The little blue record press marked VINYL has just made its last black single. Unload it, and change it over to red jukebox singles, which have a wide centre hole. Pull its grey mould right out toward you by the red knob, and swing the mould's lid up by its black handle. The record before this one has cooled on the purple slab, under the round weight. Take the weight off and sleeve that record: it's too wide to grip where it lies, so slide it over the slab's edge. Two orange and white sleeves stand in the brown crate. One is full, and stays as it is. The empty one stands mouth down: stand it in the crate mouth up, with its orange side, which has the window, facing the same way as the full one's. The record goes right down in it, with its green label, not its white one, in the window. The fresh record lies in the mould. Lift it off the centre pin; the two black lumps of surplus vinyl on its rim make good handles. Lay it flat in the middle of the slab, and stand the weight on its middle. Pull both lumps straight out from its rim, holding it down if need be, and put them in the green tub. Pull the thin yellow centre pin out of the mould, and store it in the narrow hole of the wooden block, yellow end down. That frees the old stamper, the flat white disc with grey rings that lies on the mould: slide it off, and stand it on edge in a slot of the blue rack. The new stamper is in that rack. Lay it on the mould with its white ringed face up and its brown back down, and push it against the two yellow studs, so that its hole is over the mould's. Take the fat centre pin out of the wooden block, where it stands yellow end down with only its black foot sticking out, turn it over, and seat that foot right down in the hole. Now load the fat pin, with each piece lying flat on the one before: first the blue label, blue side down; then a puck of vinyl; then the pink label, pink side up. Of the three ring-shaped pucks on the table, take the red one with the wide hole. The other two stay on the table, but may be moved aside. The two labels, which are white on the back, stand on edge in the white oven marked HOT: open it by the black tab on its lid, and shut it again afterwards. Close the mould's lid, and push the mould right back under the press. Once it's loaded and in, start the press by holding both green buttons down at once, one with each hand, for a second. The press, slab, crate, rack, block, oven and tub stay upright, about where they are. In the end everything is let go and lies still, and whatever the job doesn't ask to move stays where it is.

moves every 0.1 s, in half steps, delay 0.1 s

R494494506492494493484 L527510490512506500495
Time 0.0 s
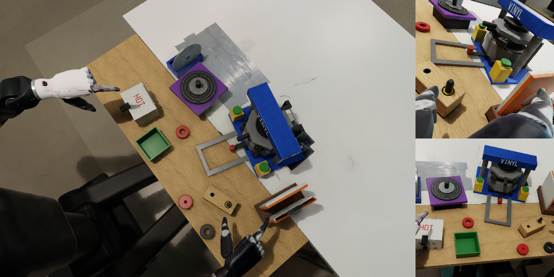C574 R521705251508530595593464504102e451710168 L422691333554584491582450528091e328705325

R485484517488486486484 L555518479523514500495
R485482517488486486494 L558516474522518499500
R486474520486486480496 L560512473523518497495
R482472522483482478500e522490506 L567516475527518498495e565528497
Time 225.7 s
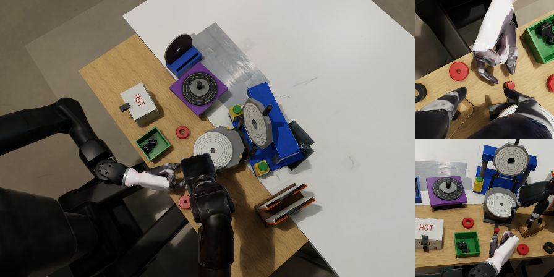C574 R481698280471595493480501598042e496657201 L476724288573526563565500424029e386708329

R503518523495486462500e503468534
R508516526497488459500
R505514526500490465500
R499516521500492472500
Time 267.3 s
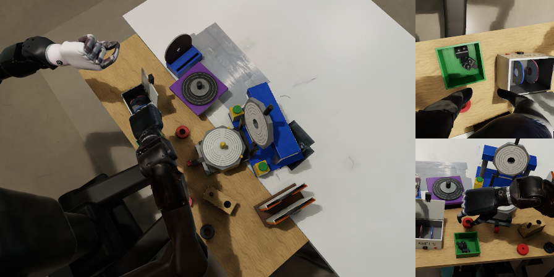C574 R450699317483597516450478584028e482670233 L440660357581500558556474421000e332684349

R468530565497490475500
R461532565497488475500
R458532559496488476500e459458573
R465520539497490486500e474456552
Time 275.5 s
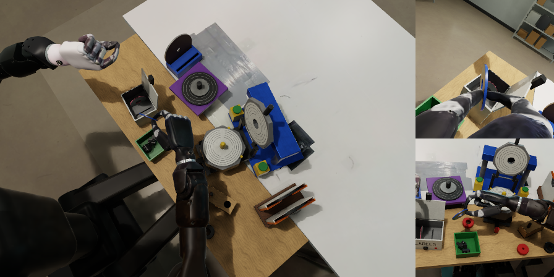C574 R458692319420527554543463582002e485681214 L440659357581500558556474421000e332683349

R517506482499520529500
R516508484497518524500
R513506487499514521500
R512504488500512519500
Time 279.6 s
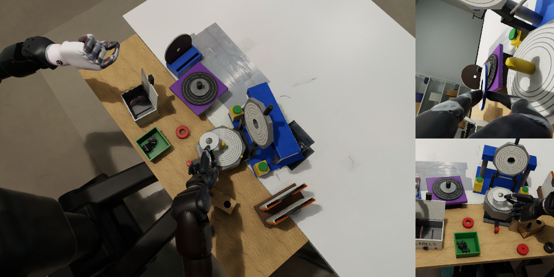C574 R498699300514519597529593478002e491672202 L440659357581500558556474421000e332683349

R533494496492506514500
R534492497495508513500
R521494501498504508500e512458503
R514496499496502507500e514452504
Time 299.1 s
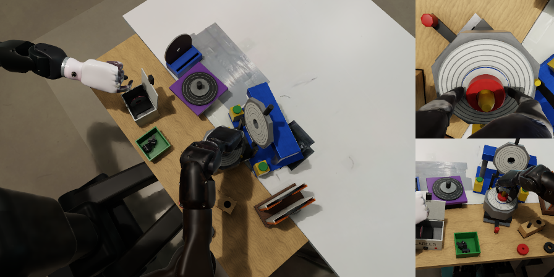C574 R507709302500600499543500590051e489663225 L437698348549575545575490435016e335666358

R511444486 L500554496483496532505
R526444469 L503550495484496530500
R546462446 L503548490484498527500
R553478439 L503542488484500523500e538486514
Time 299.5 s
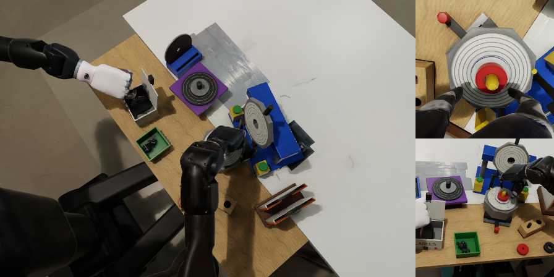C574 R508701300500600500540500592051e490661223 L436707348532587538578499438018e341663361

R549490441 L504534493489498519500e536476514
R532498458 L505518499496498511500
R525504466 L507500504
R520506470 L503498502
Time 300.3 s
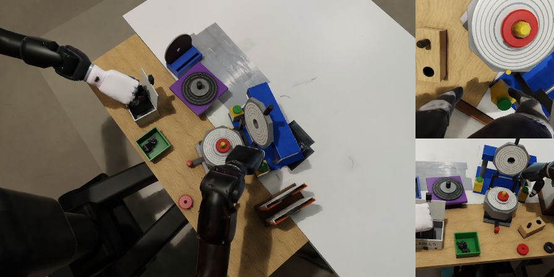C574 R519700286501600500541500591051e494660210 L436714346520592532578504438018e348658363

R512504484e505488484
R511502486e505488484 L498504499e508470507
R516502481 Le508468507
R512498488 L501496503
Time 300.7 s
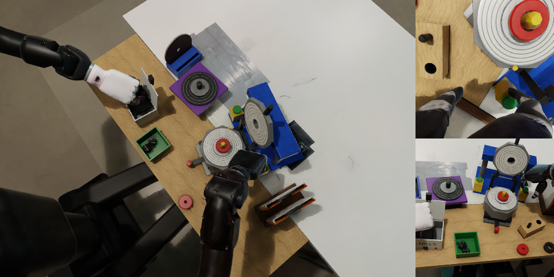C574 R521701284500600500541500591051e495659208 L436714346520593532578505438018e348656364

R506498494 L503496499
hold
hold
hold
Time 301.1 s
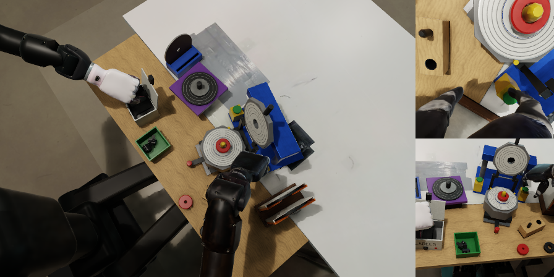C574 R521701283500600500542500591051e495659207 L436713346521592532578504438018e349655364

hold
hold
hold
hold
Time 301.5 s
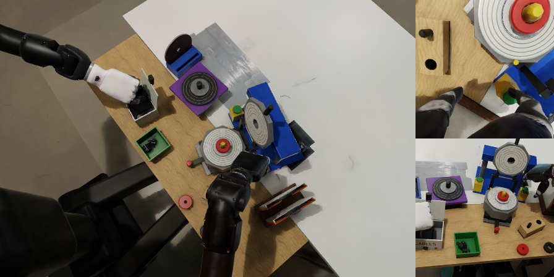C574 R521701283500600500541500591051e495659207 L436713346521592532579504438018e349654364

hold
L503510499
L508520498500502500500
L512532500
L512542503
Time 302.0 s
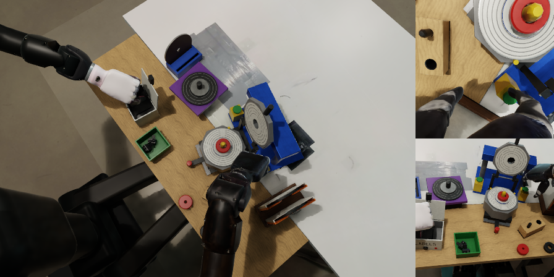C574 R522701283500600500541500591051e495659207 L438715347522592532578503438018e350655364

L508534502e520504502
L504524500e517494503
L504508505
L504500505
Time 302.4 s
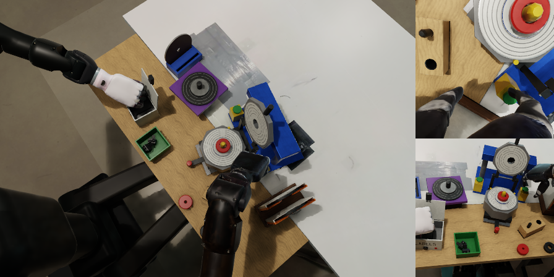C574 R521701283500600500541500591051e495659207 L438720347521593531578504438018e352656364

L503500502500500500480
L502500501500500500480
hold
hold
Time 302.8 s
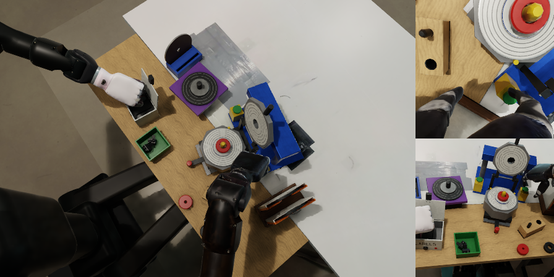C574 R521701283500600500541500591051e495659207 L438720347521593531578504438004e353655364

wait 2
L502476501
L502452501
L503432499
L504424500
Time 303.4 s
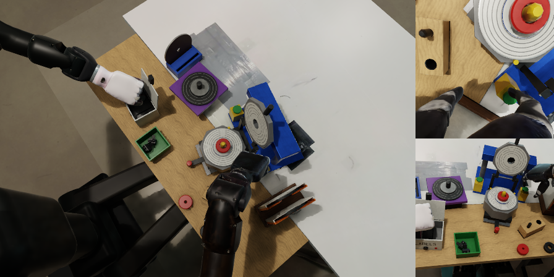C574 R521701283500600500541500591051e495659207 L439714347521593531578503438003e352652365

L499430502
L499430502
L499456502e497460501
L501480503e500474500
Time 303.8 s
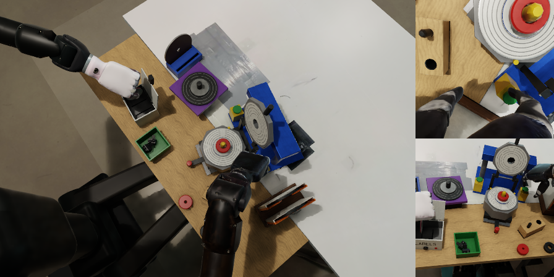C574 R521701283500600500541500591051e495659207 L439702347521593531578503437003e351646365

L497496501
L497498498
hold
hold
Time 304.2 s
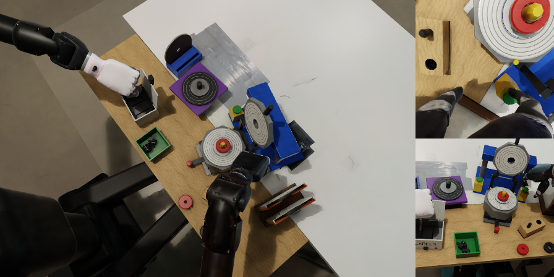C574 R521701283500600500541500591051e495659206 L439702347521592532578504437003e352644365

hold
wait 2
R495500469 L510478480509508493500
R489500440 L520458463516516489500
R496504437 L519460465514514488500
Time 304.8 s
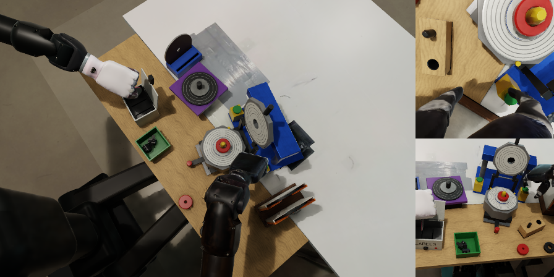C574 R520700281501600501540499592051e495659204 L439700344524591533576504435003e352643365

R498506429 L524458468515514486500
R493506421 L524456463520518486500
R496504432 L522462464516518489500e524480503
R502506457 L525460462517520487500e529478501
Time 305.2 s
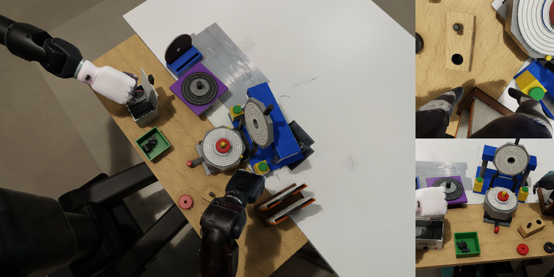C574 R518700268501600501540499592051e496660192 L444691337537584540569505427003e355641365

R503504483 L529456459523522486500
R500502496 L537456450525526485500
L540462452525528485500
L543476456524528487500
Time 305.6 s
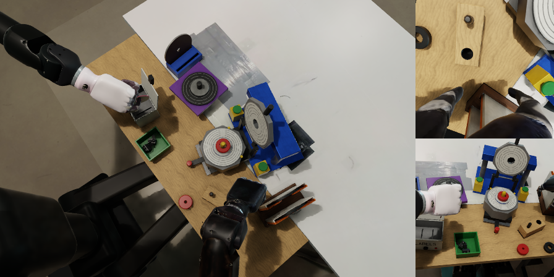C574 R519701266501600500541499591051e495660189 L449684330551573545557511419003e361639366

L544486461524528487500
L546494462523528488500e559486495
L546498462522528490500e560478494
L547496468525528489500
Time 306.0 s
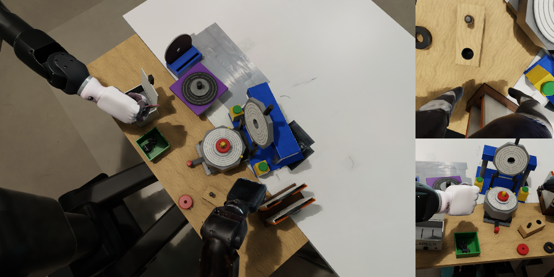C574 R519701265501600500541500591051e495660189 L457683323565561545542521412003e371638365

L547494468525528489500
L545498468524528491500
L545500468524528491500e558474486
L544500470526526492500e557464483
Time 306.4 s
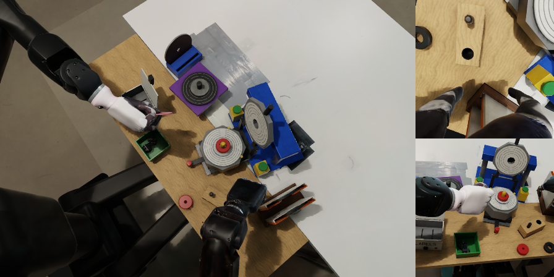C574 R519701265501600500541500591051e495660189 L466682317577549540527532409003e381636363

Re503490499 L545494471527526490500
Re503490499 L546492469527528490500
L542498472526528492500
R503496502 L543508475527526493500e556464473
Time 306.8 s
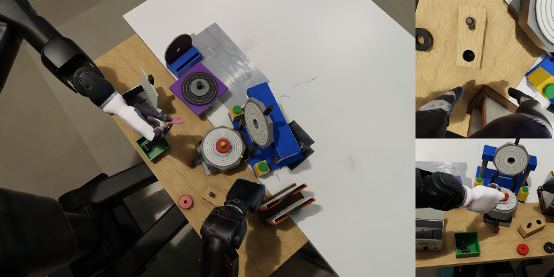C574 R518701265500600500541500591051e495659189 L474681312587537532513547412003e390631360

R502500501 L547514477527526493500e562460467
L551516477529528494500
L555520479527526493500
L553526481527526493500
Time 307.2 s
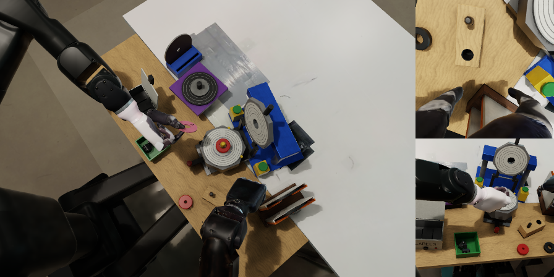C574 R519701266500600500541500591051e496659189 L483684308594528522500562421003e401627355

L552534480526526495500e561490460
L553536481526524495500e564490455
L555534482531526495500
L551532481528524496500
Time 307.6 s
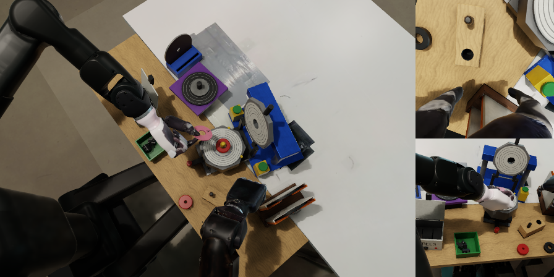C574 R519701266500600500541500591051e496659189 L492691305597522509489575435003e411627348

L544528485523518497500
L535524488517516499500
L524516491511512497500
L520514493511508497500
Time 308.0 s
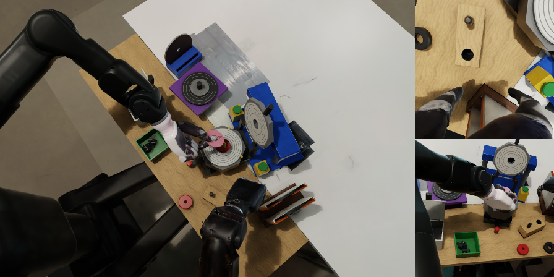C574 R519701266500600500541500591051e496659189 L499695303598519501484583446003e418628342

L519514492510508499500
L517514491510508499500
L516512493508506498500
L515512495508506498500
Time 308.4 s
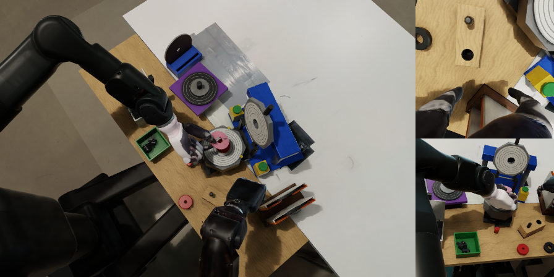C574 R519701266500600500541500591051e496659189 L502697303598519498483586452003e421629340

L515512495508506498500
L513512494507506500500
L508510495504504500500
L505506496
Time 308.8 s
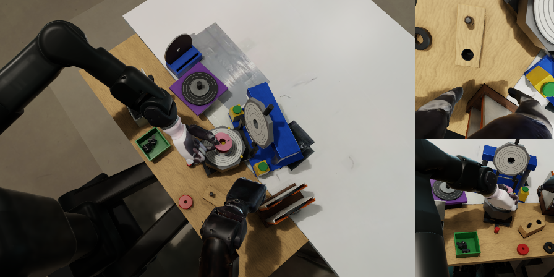C574 R519701266500600500541500591052e496659189 L504698302598518495482588456003e423630338

L503504499
hold
hold
hold
hold
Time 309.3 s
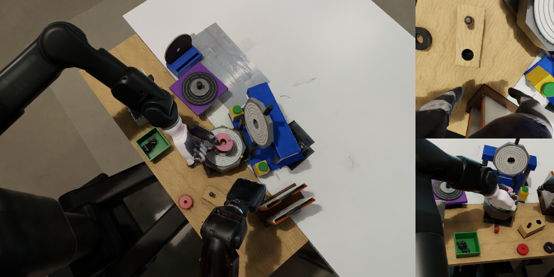C574 R519701266500600500541500591052e496659189 L504699302598518495482588456003e423630338

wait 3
L500506500
L500512500
L499516502
L501516503
L501514503
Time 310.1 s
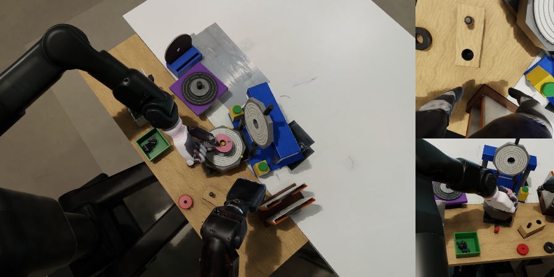C574 R519701266500600500541500591052e496659189 L504702302598519495481588457003e424632338

L502512501
L502512501
L503512499
L501512498
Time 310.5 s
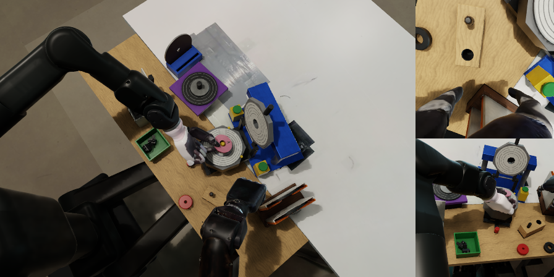C574 R519701266500600500541500591052e496659189 L504704302598519495481588457003e424634338

L500512500
L502508501
L500506500
L498506499
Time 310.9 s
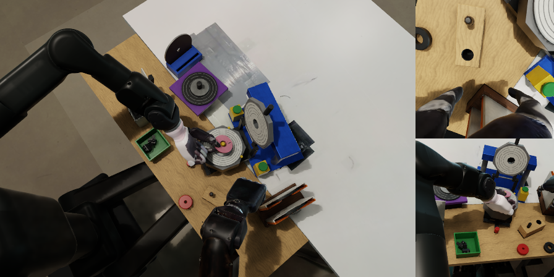C574 R519701266500600500541500591052e496659189 L504705302598518495482588457003e424635337

L498504499
L498506499
L498504499
L497504501
L497504501
hold
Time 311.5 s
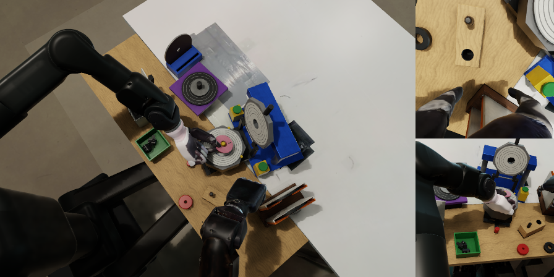C574 R519701266500600500541500591052e496659189 L505705302598518495482588456003e424635337

hold
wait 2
L498502499500500500514
L500500500500500500514
L498500499500502500508
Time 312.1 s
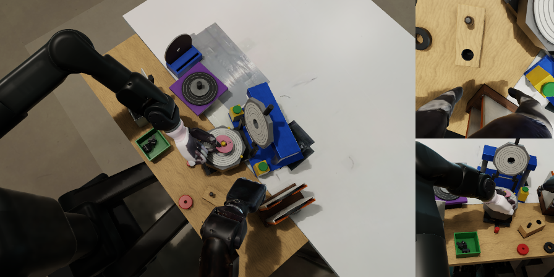C574 R519701266500600500541500591052e496659189 L504706302598518495482588456007e424635337

hold
hold
hold
L493498500
L484498500
